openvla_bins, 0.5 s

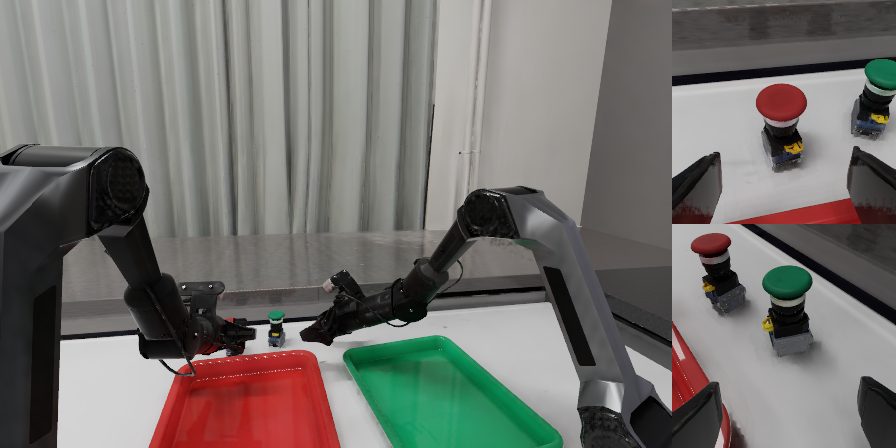R -46 215 764, -82 35 45, 42 -16 90, 70. L -221 206 698, -3 26 97, 100 -1 3, 71. Camera 434, 0 -98 -21

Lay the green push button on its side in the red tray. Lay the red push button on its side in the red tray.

119 133 135 127 122 127 184 128 127 128 129 128 128 185
